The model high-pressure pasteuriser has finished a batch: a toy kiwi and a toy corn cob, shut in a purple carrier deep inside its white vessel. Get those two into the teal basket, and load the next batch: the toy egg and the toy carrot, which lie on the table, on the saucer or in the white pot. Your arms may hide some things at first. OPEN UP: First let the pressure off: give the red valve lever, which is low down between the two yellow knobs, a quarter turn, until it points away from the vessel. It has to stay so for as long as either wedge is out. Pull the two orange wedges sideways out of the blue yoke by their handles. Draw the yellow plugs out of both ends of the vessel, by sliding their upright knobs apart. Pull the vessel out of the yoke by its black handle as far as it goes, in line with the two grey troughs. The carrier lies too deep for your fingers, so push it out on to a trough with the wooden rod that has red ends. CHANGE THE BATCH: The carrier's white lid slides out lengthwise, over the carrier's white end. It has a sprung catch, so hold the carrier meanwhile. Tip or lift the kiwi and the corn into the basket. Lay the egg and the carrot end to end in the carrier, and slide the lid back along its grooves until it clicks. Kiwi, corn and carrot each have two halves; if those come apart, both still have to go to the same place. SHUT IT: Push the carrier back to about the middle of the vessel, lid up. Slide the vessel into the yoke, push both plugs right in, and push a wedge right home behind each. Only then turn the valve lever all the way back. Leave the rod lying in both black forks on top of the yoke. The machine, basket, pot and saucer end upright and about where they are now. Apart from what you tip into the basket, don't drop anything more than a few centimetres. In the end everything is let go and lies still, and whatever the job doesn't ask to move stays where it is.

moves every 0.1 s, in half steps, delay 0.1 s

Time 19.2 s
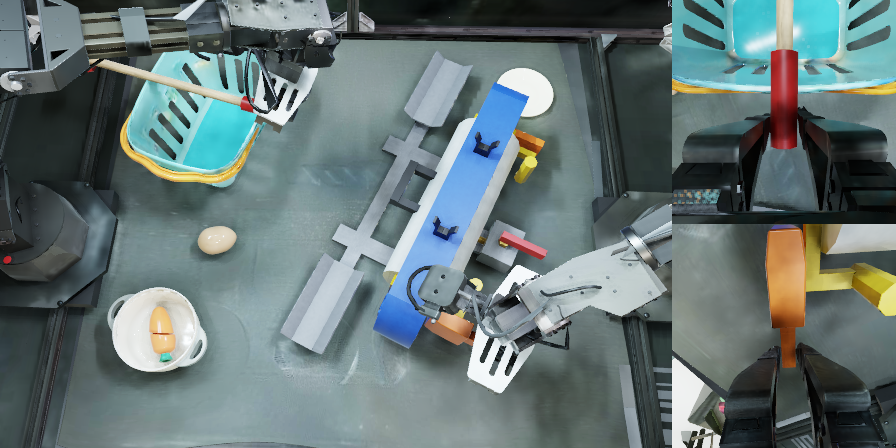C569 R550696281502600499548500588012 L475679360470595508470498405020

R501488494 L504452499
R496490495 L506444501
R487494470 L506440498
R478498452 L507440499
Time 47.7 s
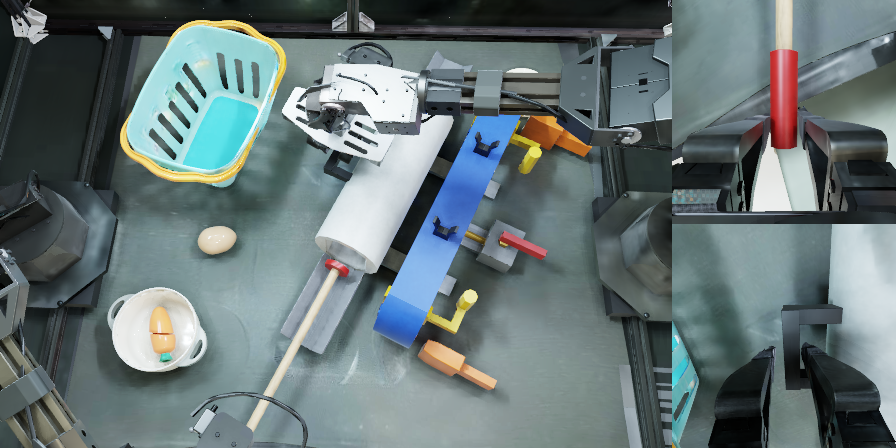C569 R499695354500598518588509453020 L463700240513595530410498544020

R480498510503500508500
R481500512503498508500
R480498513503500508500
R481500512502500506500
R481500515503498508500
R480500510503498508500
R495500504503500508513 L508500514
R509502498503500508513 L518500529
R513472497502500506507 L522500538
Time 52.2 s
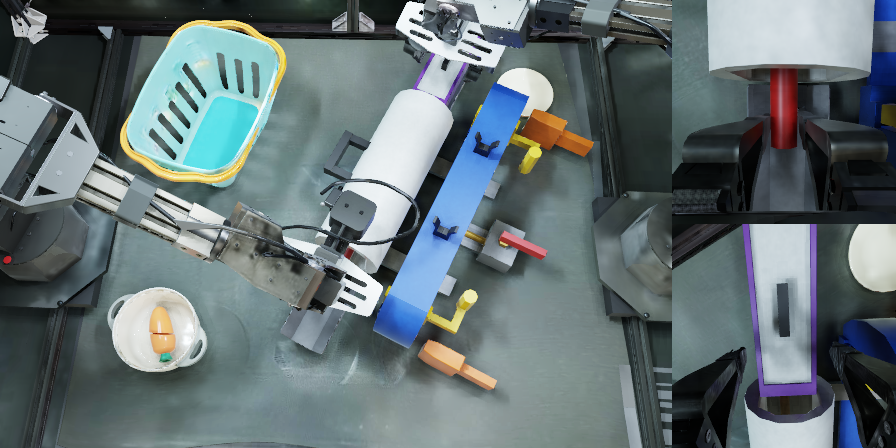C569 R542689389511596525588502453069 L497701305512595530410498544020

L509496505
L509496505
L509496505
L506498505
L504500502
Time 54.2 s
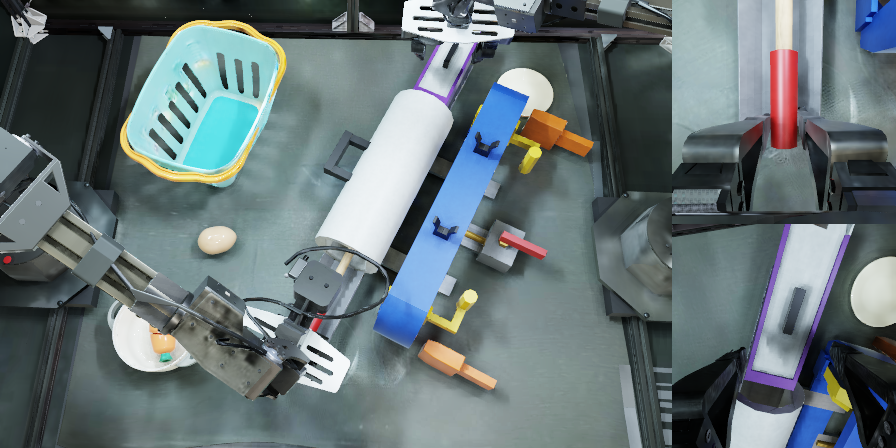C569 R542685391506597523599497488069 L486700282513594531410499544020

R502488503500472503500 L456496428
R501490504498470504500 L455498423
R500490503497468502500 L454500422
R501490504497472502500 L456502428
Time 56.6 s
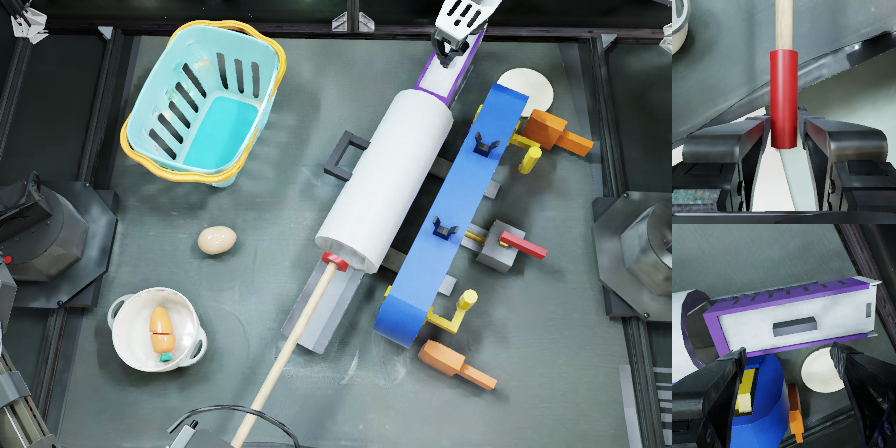C569 R542683395492599506555499583069 L463680236513594532410498544020

R494494505498476504500 L517420515495500496490
R493492508500472503500 L526408523495498494490
R495494506498472504500 L543430535495498494490
R495492509499472506500 L557450544494498492490
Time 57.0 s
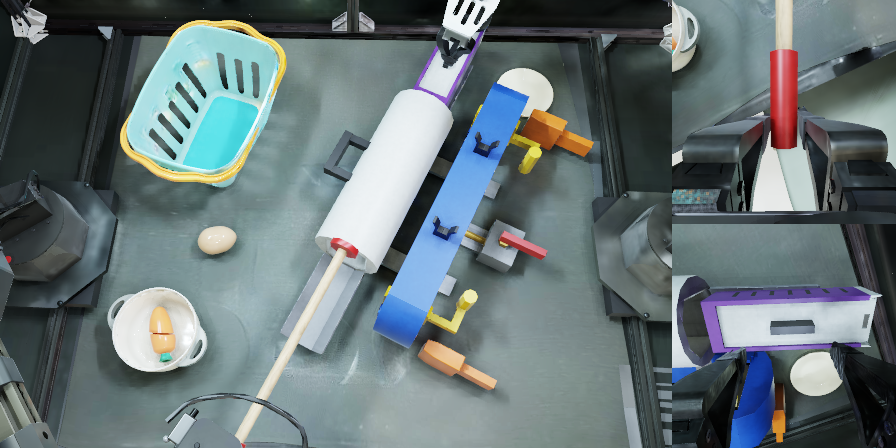C569 R542683395491600504543500590069 L466671238515594531411499545020

R495494509501472504500 L566466550493498491490
R493492508501482504500 L547472534494498492490
R492492506501482504500 L547474534494500492490
R492492506499478506500 L551476536495500491490
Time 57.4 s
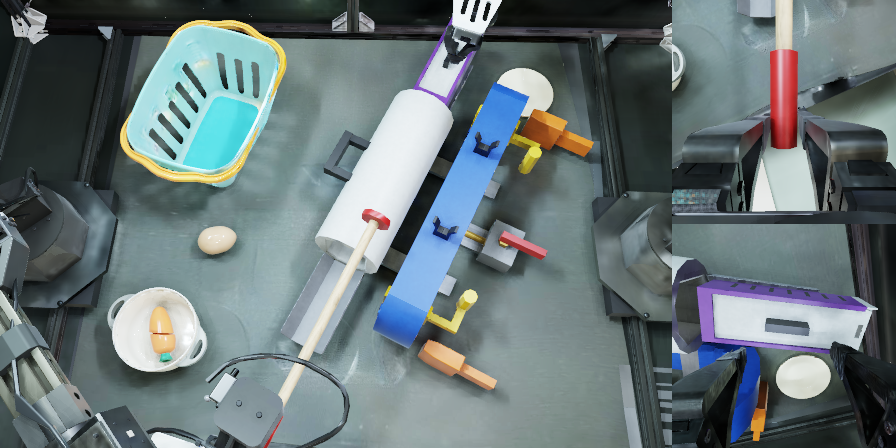C569 R543683396491600502529501596069 L477668246517594529410503544020

R492494506501472504500 L562474543491500489490
R492494506500480503500 L548476536493498491490
R493494508500482503500 L547476537494498492490
R493492508499478506500 L548476539495500491490
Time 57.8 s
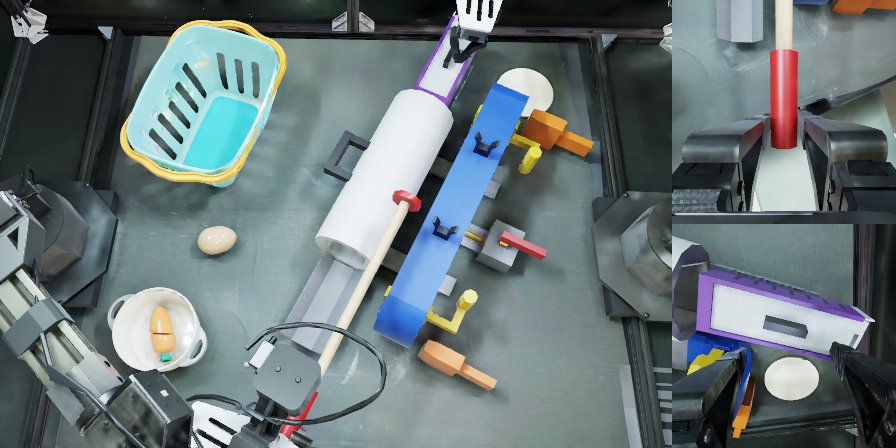C569 R543684397491600500514501599069 L487667253521594527410508544020

R493494508499472506500 L558474546494502489490
R495494506501482504500 L545480536494500492490
R495494506501482504500 L543480540495498494490
R494492505501476504500 L544480544495500494490
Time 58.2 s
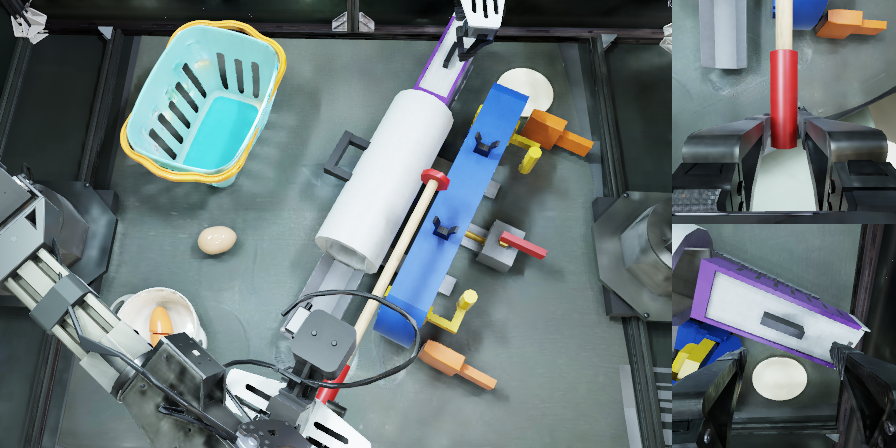C569 R544684397490600499502501600069 L495666259524594525411511544020

R493492508499472506500 L552482551495500494490
R491494505498482504500 L540484542496500495490
R492494506498482504500 L537488547
R494492505501476504500 L538494549498500497490
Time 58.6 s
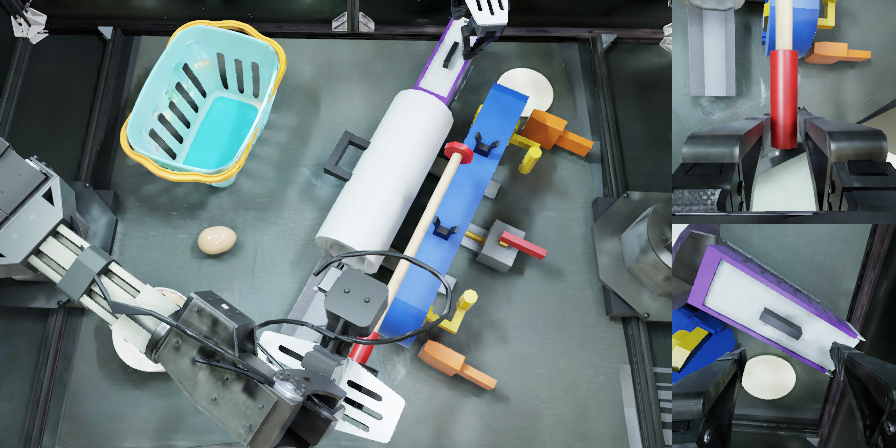C569 R544684398490599497488502599069 L504664268527593524411514544020

R495492506501472504500 L544496557
R494492505501482504500 L533498543
R494494505499482506500 L534498547
R494494505499476506500 L535500551
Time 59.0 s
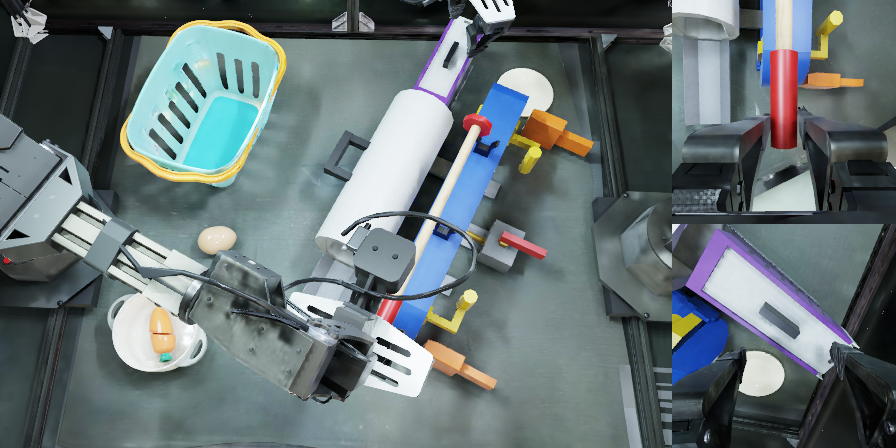C569 R544684398491599496474502597069 L511664277527593524411515543020

R493494508499472506500 L540502558
R494492505500482503500 L530500548
R491494505498482504500 L532504548
R494492505500476503500 L535504549
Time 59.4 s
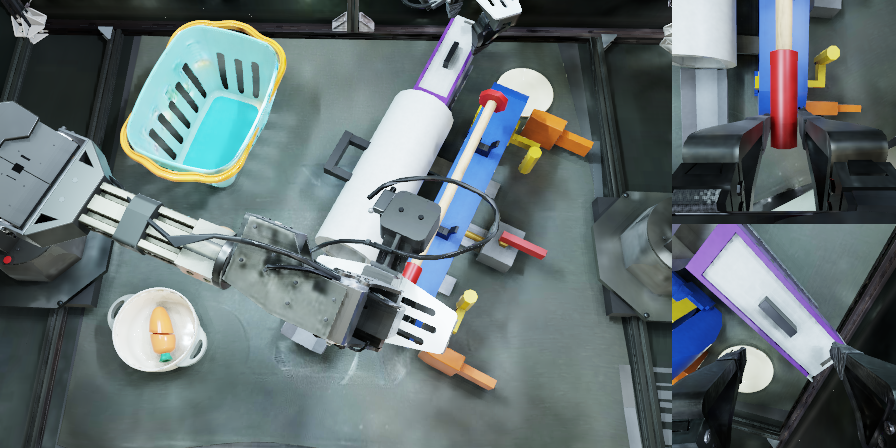C569 R545684399491599494461502592069 L517664287527593524411515543020

R495494506499472506500 L540506555
R495492506501482504500 L530504545
R495494506499482506500 L522528528
R494494505498478504500 L515550509
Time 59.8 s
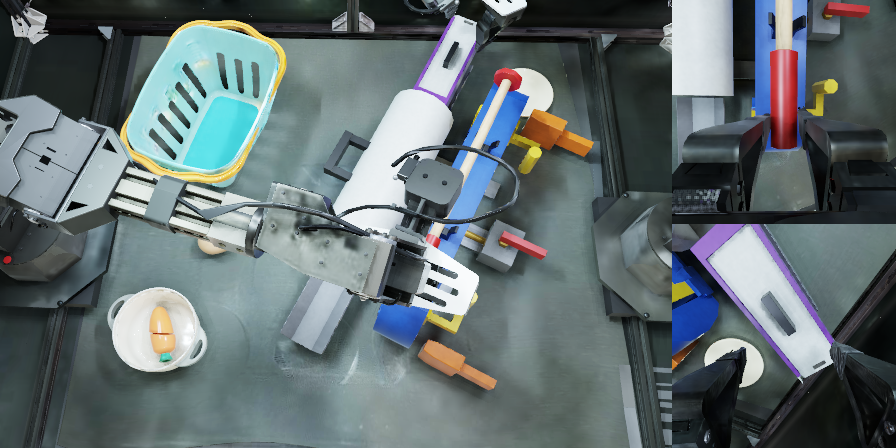C569 R545684399492599492449502586069 L523666296527593524411515543020

R494494505500476503500 L510564500
R494494502500480503500 L504560502
R495494504501472504500 L500536503
R496494508499464506500 L497520502
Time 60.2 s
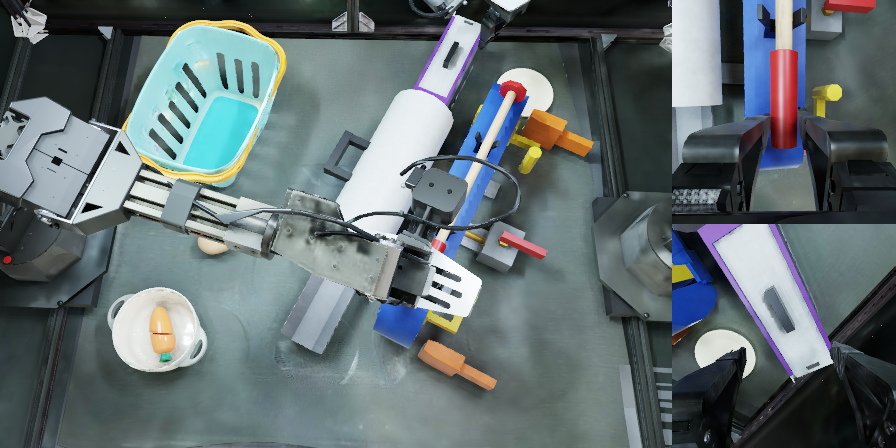C569 R545685400493599491437503578069 L526674297528593523412516544020

R499496511498458504500 L496510495
R500498513498458504500 L495510496
R496506508500466503500 L495510496
R496512508501478504500 L495510494
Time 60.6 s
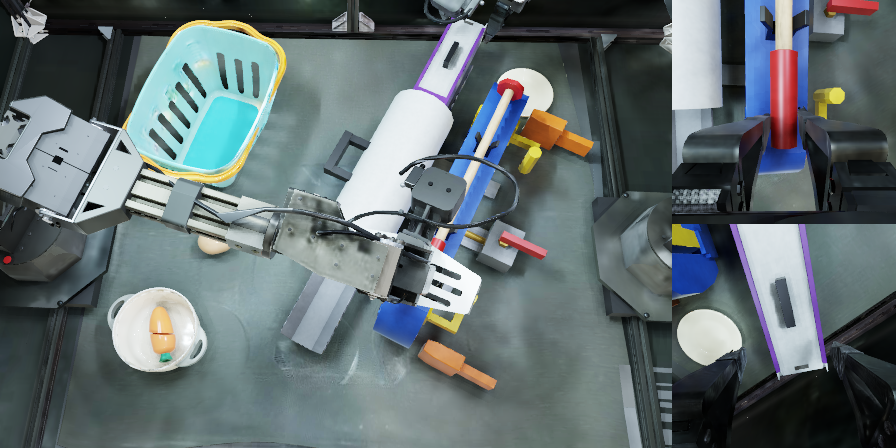C569 R547685401495599489420503560069 L526675298528593523411516543020

R495514506501484504500 L496504495
R494514505500486503500 L496502495
R495514504500488503500 L498502497
R496514501498490501500 L498500497
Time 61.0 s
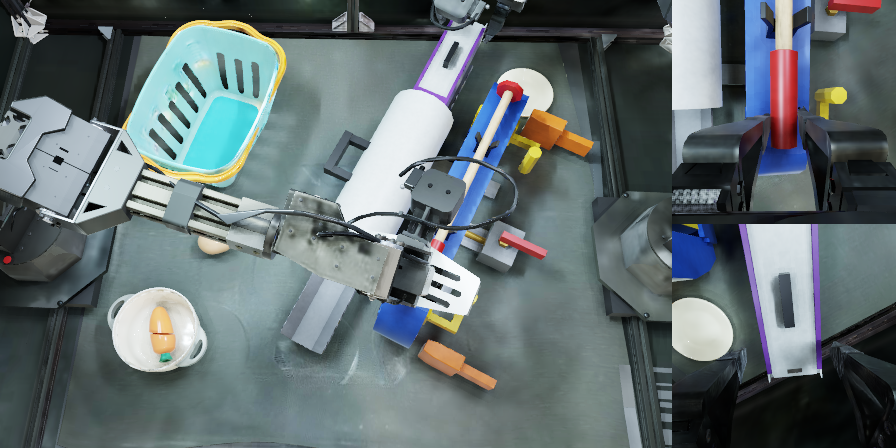C569 R547688402496599489414502551069 L526676298528593523411516543020

R495512504500490503500
R496510501500490503500 L496502498
R496502501500494503500
hold
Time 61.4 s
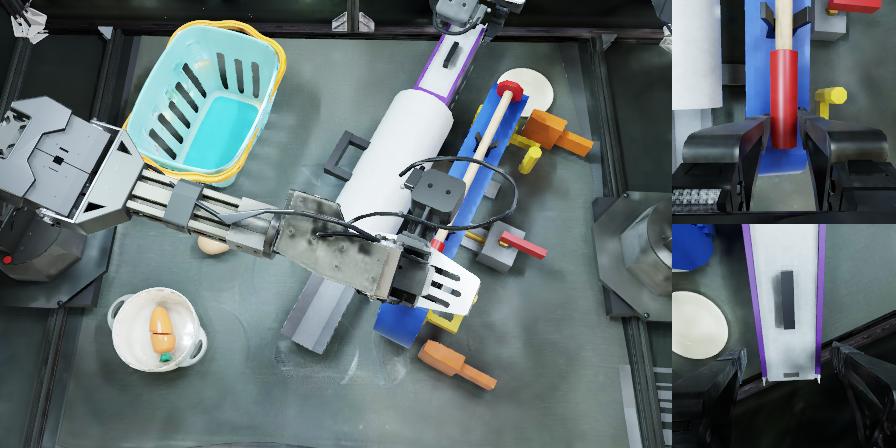C569 R547691403496599489412502547069 L526676298528593523411516544020

R496500498
R498498497
R498498497
R498498497
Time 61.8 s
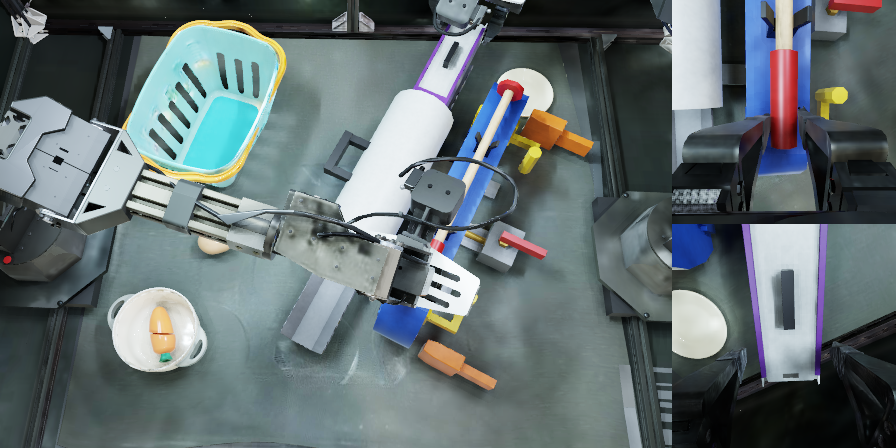C569 R547691403496599489411502546069 L525676298528593523411516544020

R498498497
hold
hold
hold
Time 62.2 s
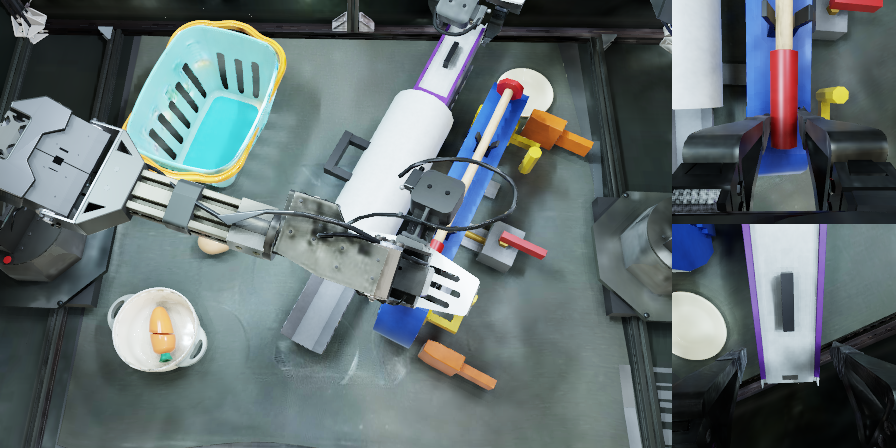C569 R546691402496599488411502546069 L525676298528593523411516544020

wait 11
R502506499 L500500500500500500519
R503510500 L502498499499500498519
R504512499 L503498500502502499516
R503514500 L504496502
R503516500 L504494502
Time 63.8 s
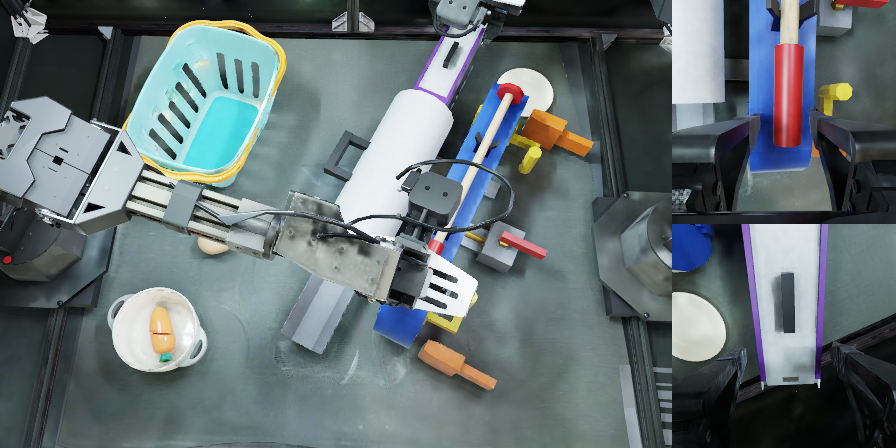C569 R546692402495599488411501546069 L525677297527594522411515542037

R503516500 L504496502
R502518499 L501492502
R502522499 L499486498
R503522500 L498488497
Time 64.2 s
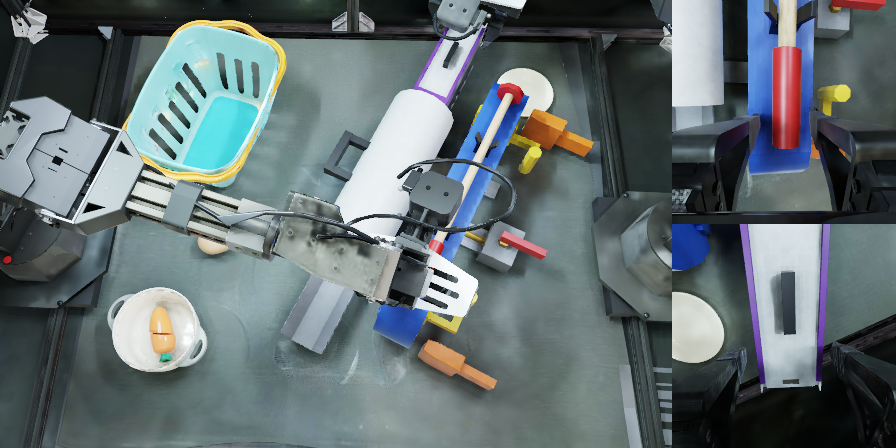C569 R547693403495599489411501546069 L525676297527593523411516543037

R502524499 L496484495
R502526499 L498482497
R503524498 L500480497
R500524497 L500478497
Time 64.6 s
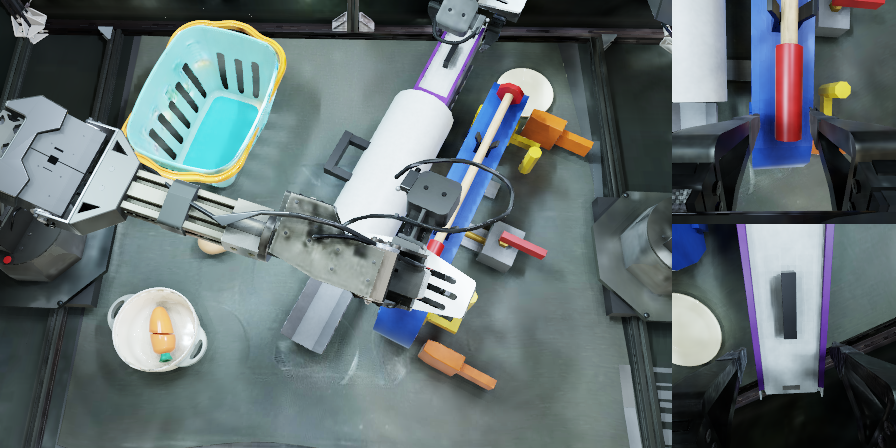C569 R547696403495599489411501546069 L524675297527593523411515543037

R500524497 L500478497
R502522499 L500478497
R499524498 L502480496
R497526500 L502476496
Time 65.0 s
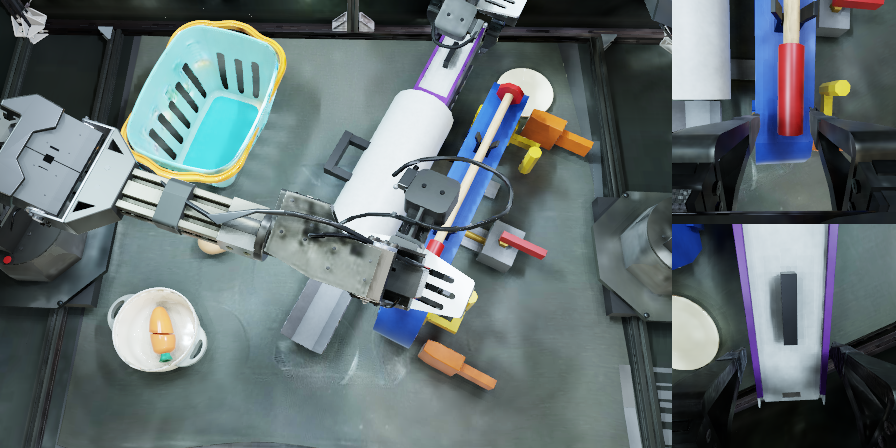C569 R546698403495599489411500546069 L523673297527593523411514543037

R499526498 L501476494
R502518499 L502476496
R502512499 L501476494
R503510498 L502478496
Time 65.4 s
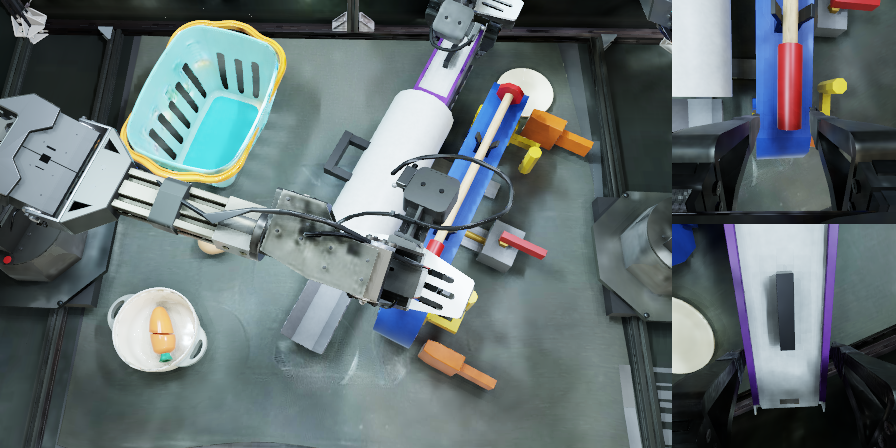C569 R546700403495599489411500546069 L522671296527593524411514543037

R503512498 L502482496
R500510497 L503486498
R500510497 L504488499
R502506499 L504490499
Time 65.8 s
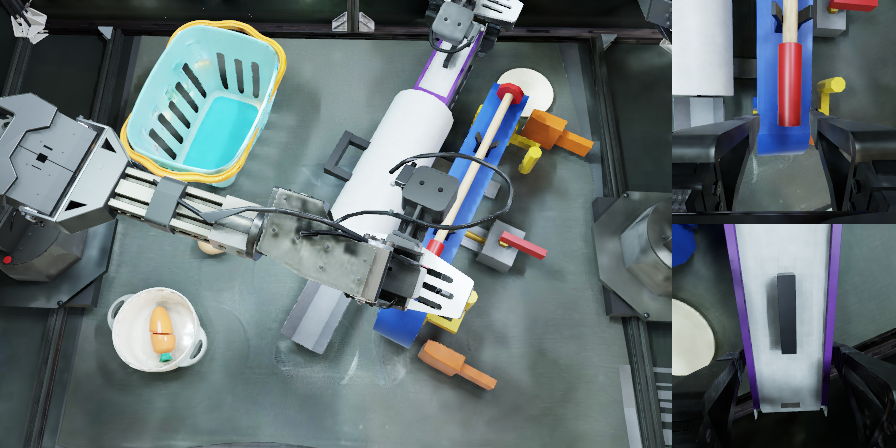C569 R546701403495599488411501546069 L522670296527593524411515543037

L504492499
L503496498
L504496499
hold
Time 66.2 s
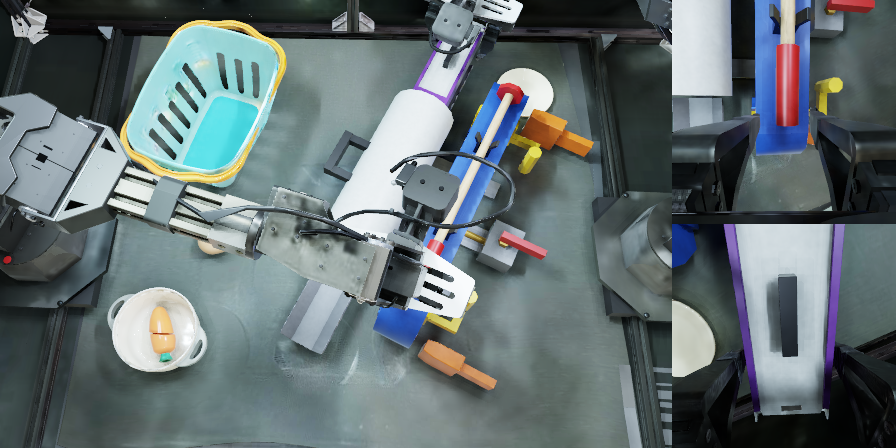C569 R546701403495599488411502546069 L522669296528593523411515543037

hold
hold
hold
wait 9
R500498500500502500460 L483490488504500499500
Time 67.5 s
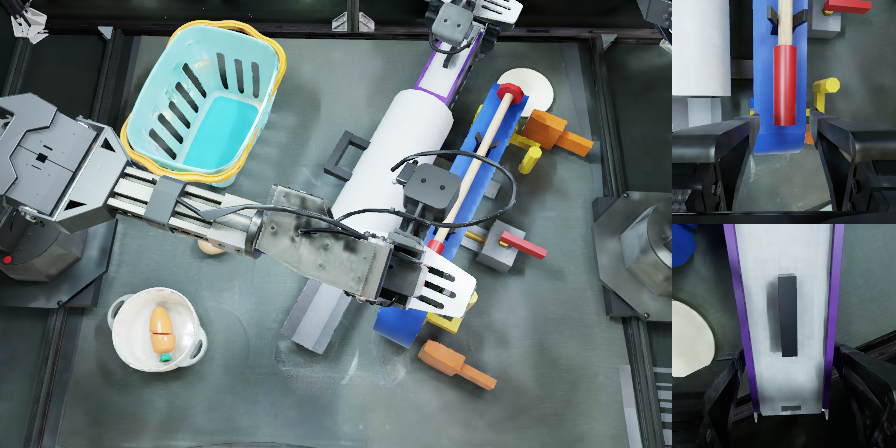C569 R546701403495599488411501546069 L523668295528593523411516544037

R500500500498502501460 L465478474508498497500
R500500500498500501460 L451470467512498496500
R497500500500500500460 L450472468516500495500
R499500498500500500460 L454484483522498496507
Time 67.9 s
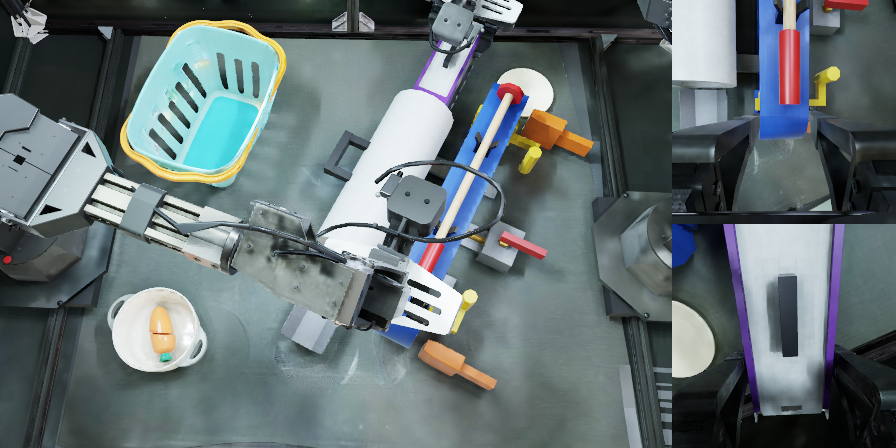C569 R546701403495599488411501546058 L518665291530591527412516544037

L460494498525496493507
L462500504527496492508
L464502505528496494500
R501470502 L468502505525498493505
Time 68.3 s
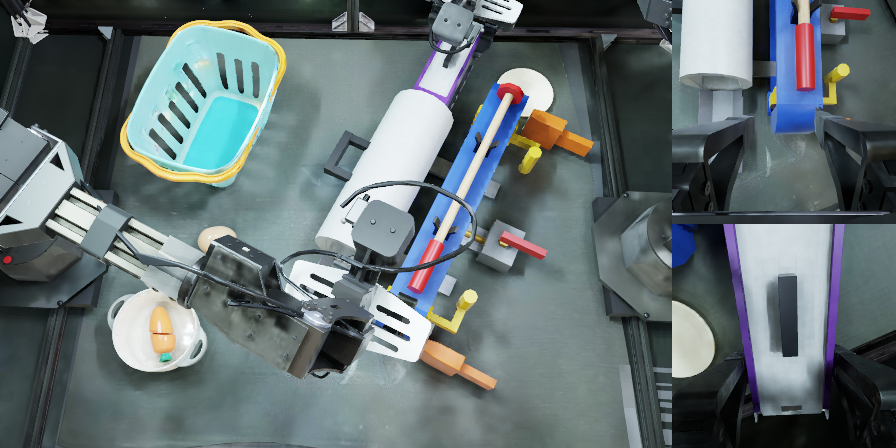C569 R546701403495599488411501546058 L512664289533585540412513545046

R504438505 L468504505525498493500
R502424509503502500490 L475502507521498494500
R497408510504502502490 L476504508519496495500
R496396511505502504490 L476502506519496495500
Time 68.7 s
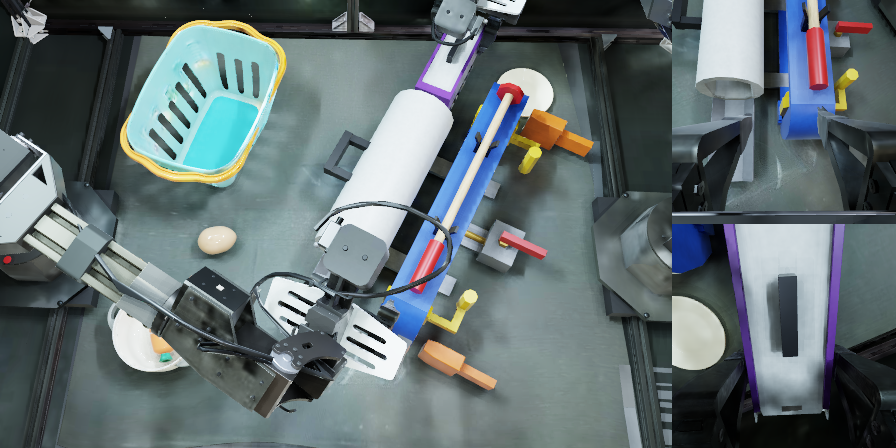C569 R547694402497599485411505546058 L507664288537577552412511546050

R496388508506502505490 L475504507519496495500
R496388508506502505490 L474504505519498495507
R496388505506500505490 L474502505519498495507
R498388507506500505490 L475502507522498496500
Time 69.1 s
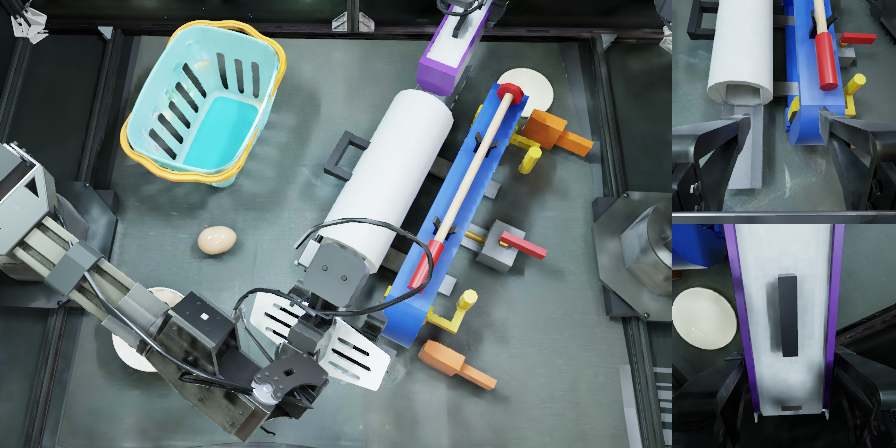C569 R547682403497599485412505546058 L504664288539571559412509546054

R486412478505500504490 L473504508522496496515
R472436451505502504490 L472506506522496496514
R462454438505500504490 L475508507522496496508
R455470423505496504490 L476508508522498496500
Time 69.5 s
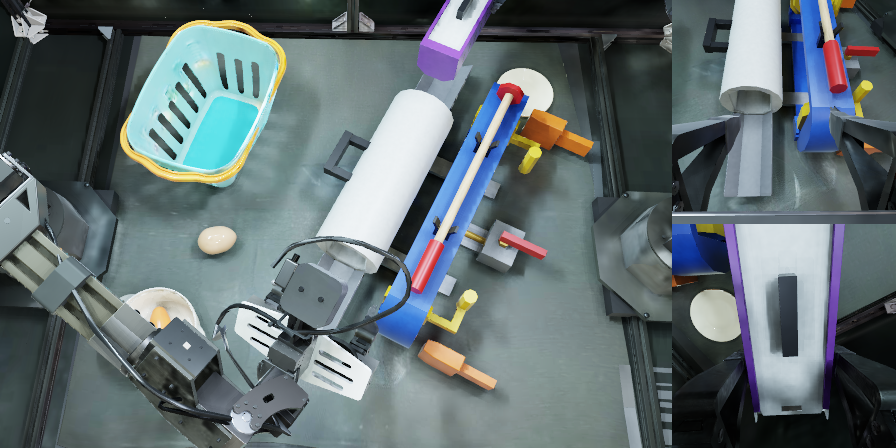C569 R545670398497599486412504548058 L500664288541562567412508546069

R456484420504496505490 L476510506522498496500
R459486421 L475514507520498497500
R459488418 L476516508520496497500
R458490416 L476518508523496497500
